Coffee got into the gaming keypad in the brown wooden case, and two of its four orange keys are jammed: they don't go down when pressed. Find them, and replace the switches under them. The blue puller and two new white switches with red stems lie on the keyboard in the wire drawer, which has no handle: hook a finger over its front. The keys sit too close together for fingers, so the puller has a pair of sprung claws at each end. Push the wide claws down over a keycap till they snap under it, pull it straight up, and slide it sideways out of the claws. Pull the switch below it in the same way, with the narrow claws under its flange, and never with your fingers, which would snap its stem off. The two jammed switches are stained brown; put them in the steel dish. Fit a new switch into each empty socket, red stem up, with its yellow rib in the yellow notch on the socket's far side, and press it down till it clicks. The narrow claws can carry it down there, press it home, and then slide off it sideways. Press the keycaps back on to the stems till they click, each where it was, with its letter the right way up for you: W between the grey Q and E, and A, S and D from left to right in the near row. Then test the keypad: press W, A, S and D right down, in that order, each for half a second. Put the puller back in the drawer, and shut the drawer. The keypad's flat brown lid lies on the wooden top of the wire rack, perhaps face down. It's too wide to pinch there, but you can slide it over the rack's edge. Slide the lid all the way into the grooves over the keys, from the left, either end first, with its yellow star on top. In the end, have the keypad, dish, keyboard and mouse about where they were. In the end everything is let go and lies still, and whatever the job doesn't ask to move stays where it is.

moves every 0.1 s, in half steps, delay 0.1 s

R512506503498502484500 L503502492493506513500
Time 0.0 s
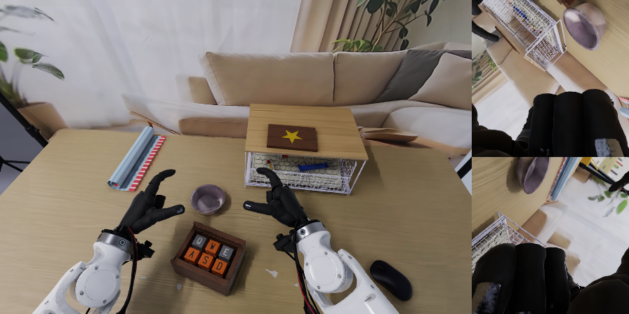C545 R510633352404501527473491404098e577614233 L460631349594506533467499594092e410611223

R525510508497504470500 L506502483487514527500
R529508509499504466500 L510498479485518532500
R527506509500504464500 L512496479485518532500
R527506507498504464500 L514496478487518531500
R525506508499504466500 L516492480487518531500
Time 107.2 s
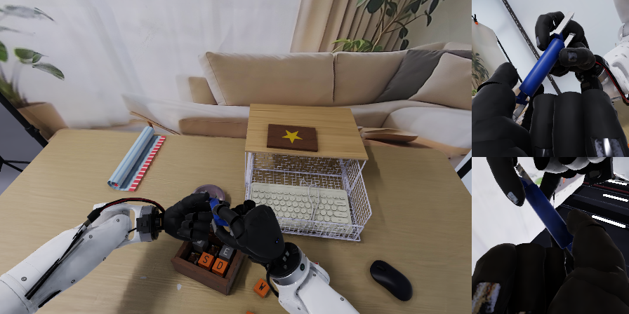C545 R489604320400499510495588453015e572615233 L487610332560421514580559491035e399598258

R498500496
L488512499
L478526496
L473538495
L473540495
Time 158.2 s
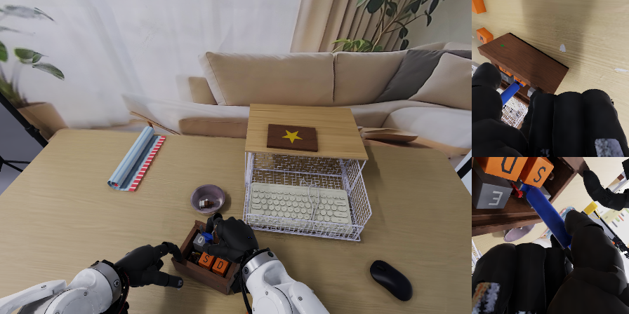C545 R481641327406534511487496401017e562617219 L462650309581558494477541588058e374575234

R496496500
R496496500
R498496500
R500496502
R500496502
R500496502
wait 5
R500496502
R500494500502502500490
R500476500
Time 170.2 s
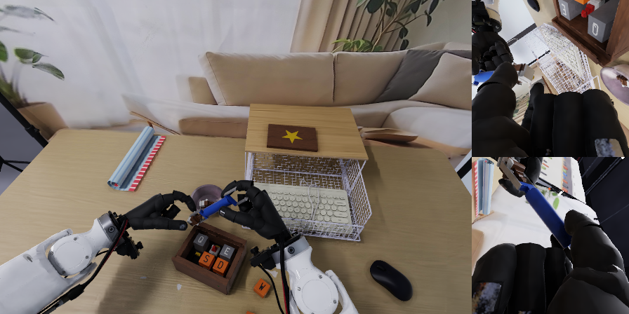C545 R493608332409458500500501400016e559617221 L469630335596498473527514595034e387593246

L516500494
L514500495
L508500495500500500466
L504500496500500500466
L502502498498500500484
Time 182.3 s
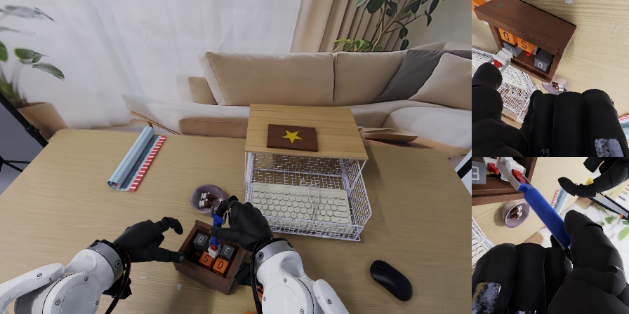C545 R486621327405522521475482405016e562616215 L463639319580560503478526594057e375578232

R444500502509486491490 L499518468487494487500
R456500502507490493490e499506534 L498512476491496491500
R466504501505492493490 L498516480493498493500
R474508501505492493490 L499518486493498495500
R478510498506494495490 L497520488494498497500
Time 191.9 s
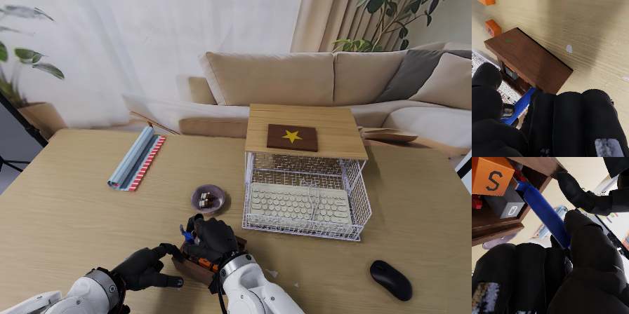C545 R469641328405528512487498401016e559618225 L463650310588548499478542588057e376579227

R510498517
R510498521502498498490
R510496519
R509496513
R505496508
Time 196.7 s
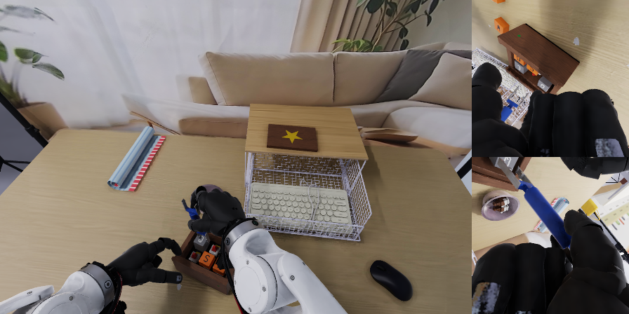C545 R476620331411543510488498401016e564617233 L463643310587549499479540589058e374575228

R544482520501504466490 L499488508506508503500
R546486521500504464490 L499488510507508505500
R553488525502502464490 L495492513507508505500
R557492528503502466490 L495494515507508505500
R562498532501504466490 L490500517507506505500
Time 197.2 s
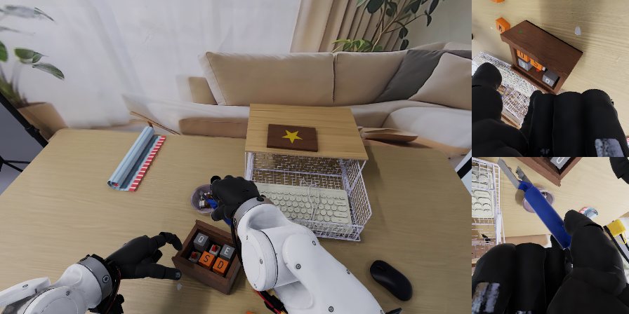C545 R489618336430570512484501401016e572613246 L463640311585552495484534593058e373573229

R562500532499502466490 L488500519505506506500
R540500522500500478490 L491502513502504504500
R541502524502500478490 L490502517504504504500
R551512527499500472490 L488504519505506506500
R545508528500502476490 L488504517502504504500
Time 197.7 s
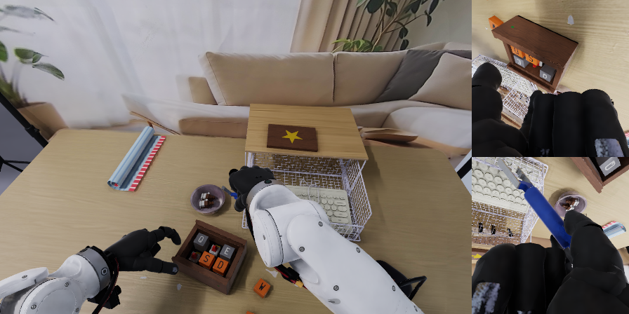C545 R502620343450586512483504402016e578608256 L461640315583556493488530594058e373573231

R543512528500502476490 L488504517502504504500
R551518529499500472490 L484506522503504506500
R547516527500500476490 L486504522502504504500
R545518530500500476490 L486504522502504504500
R552522533499498472490 L482508522503504506500
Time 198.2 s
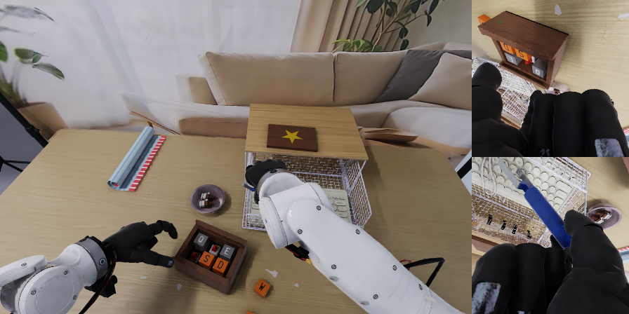C545 R514623350470595512483507402016e582603262 L458641319580559491491528595058e373573232

R547522529500500476490 L484506522503504506500
R545524530500500476490 L482506522503504506500
R548530533499498472490 L480506524503504506500
R545528530500500476490 L480506522501504506500
R543530530500500476490 L480504522501504506500
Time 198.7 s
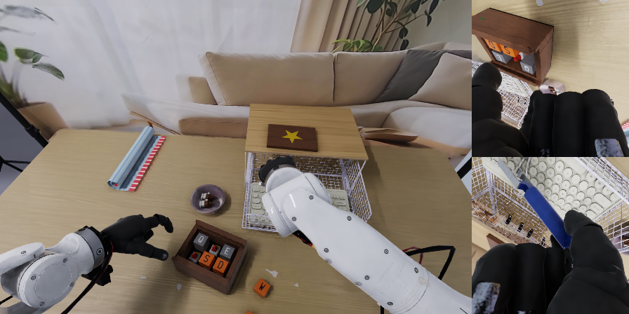C545 R527630358493599511486510402016e584600266 L453643324577563488493526596058e374574234

R546536534501498472490 L477504526503504506500
R537532528500498476490 L480504522503504506500
R533536525499498474490 L480502522501504506500
R533542531501496468490 L478502524501506508500
R522534522500496478490 L480500522501504506500
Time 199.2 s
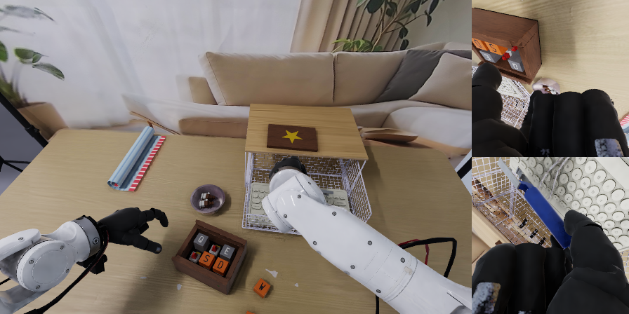C545 R538638365517598512489514402016e583598269 L448643329573567485496525597058e374575236

R516536517501498486490 L482498522499504506500
R516538518501498486490 L480498522499506508500
R515544513499498486490 L479498526501504510500
R509530511501498490490 L484500520501502506500
R501526506 L495498509
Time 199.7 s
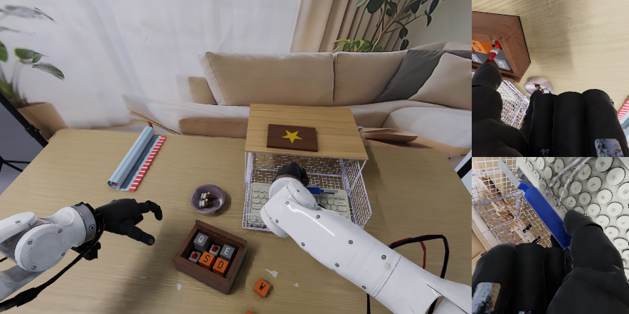C545 R543648370530595512493515401016e580599271 L443643334568571482499526597058e375575239

R496524502
R496522498
R496520496
R494518499
R494518499
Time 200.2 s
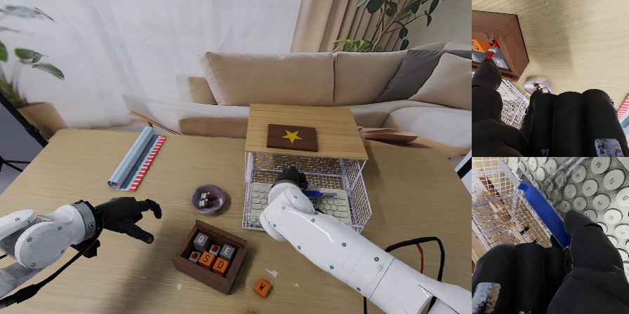C545 R544653370532594513493516401016e578600271 L443643334567572482499525597058e375576240

R496514498
R496512498
R496512498
R494510499500498500519
R494504499500498500519
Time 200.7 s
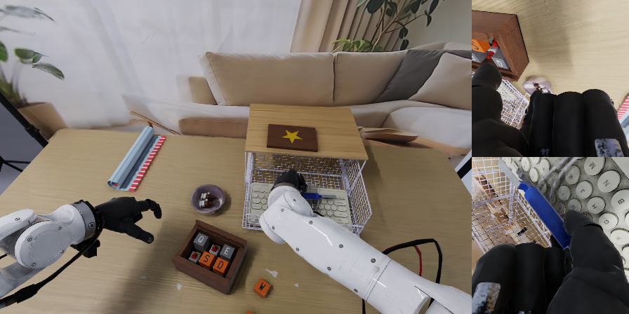C545 R544656370532594513493516401016e577600271 L443643334567572482499526597058e375576240

R494502499500498500514
R494502499
R494502499
R494502499
R496502498
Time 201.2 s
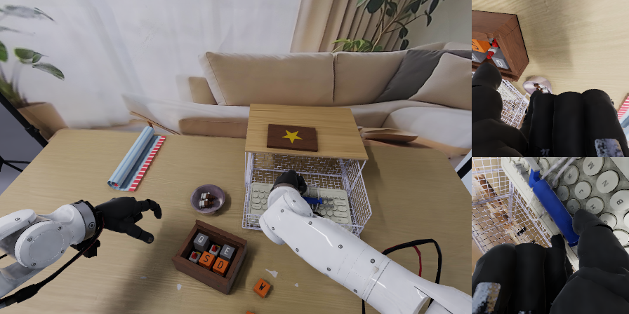C545 R544656370532594513493516401028e577600271 L443643334567572482499526597058e375576240

hold
hold
hold
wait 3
R500472500
R500444500
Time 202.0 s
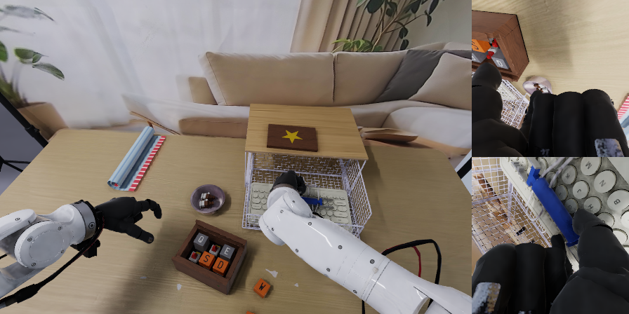C545 R543656370532594512494515401028e578600271 L443643335567572482499526597058e375576240

R502426504
R505424506
R492438483497492506500
R480450460491482513500
R474472442491476515514
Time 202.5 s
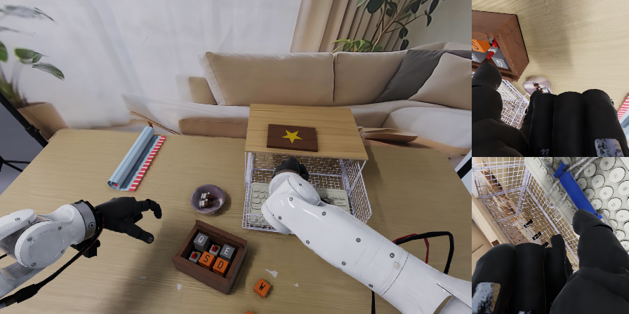C545 R541641367528595512498513401028e583597271 L443643335567572482499526597058e375576240

R473486436491476515514
R481496450493482511507
R481500454495484509500
R478508444493482509500
R476510438491480509500
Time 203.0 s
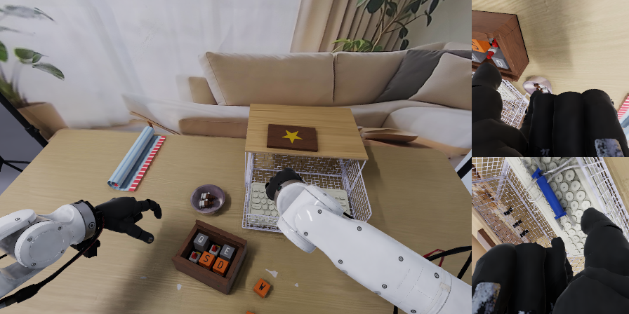C545 R533639352514599509518506402041e593595262 L443643335567572482499526597058e375576240

R476514440491480511500
R476516438493480511500
R477520436493480509500
R477524436493480509500
R477528436491480509500
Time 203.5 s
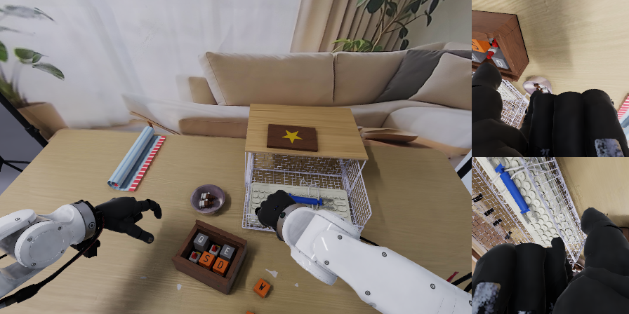C545 R526642338505600505534503406041e600593255 L443643335567572482499526597058e375576240

R480530440491480507500
R480530442493478509500
R480534438491476509500
R487530447493480507500
R485530449493478507500
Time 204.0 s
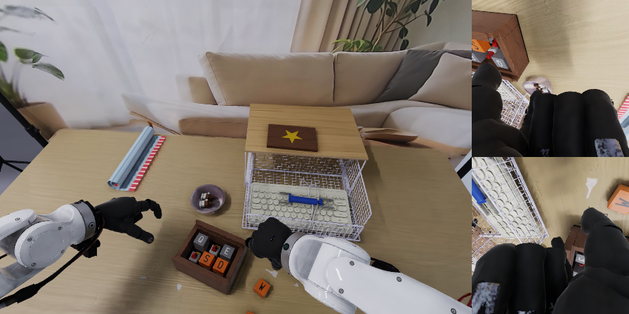C545 R520649323496600499553501415041e605591248 L443643335567572482499526597058e375576240

R483532449491474507500
R492526463490482505500
R497522474492484505500
R495522474495480507500
R498522476494482505500
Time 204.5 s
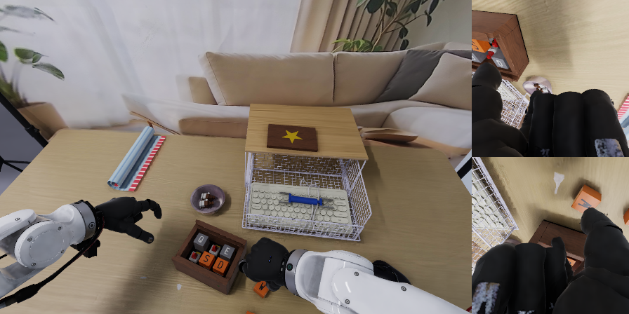C545 R515654313490599491569501427041e607589246 L443643335567572482499526597058e375576240

R503516486496490500500
R503514492496494500500
R501514494496492502500
R502514496498492502500
R502512496498494502500
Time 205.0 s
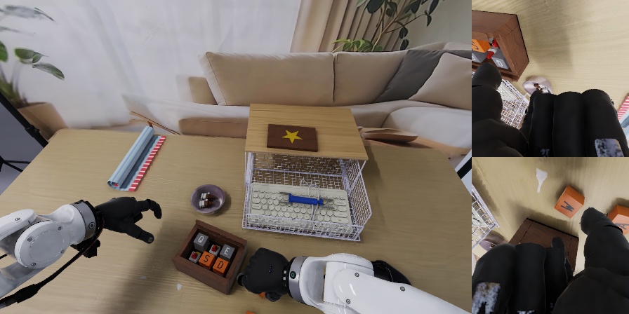C545 R514658308488598486576500435041e607588246 L443643335567572482499526597058e375576240

R499512494498494502500
R500512496498494500500
R502510498498494500500
R502506502
R504502504
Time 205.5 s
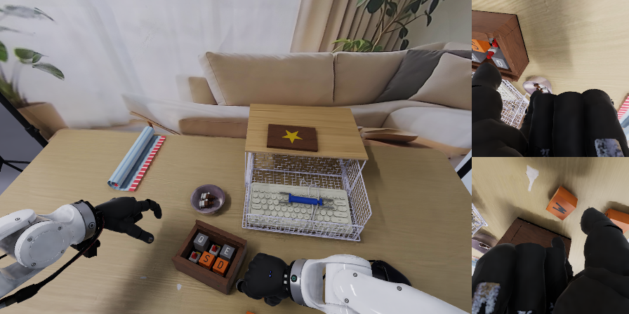C545 R513661306487598483580500440041e607588246 L443643335567572482499526597058e375576240

R502500504
R502500504
R502500504
R502500504
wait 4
R509518511
R516534522
R514542517
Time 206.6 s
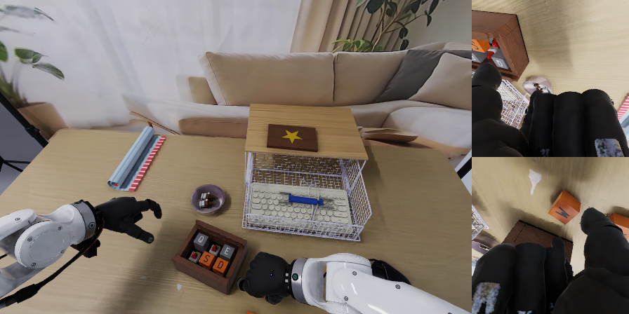C545 R515663308487598484580501440041e607589247 L443643335567572482499526597058e375576240

R505540506
R500528498
R500518498
R498508498500502500475
R498504498500502500475
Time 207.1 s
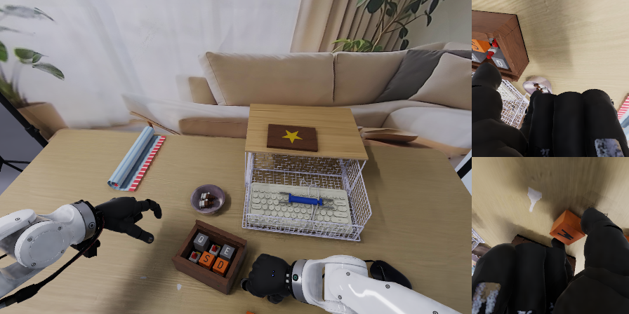C545 R516670310487598484580500439029e604591247 L443643335567572482499526597058e375576240

R500502496500502500492
R500502496500500500494
R500502496500500498494
R500502498500500498494
R500464498498500500504
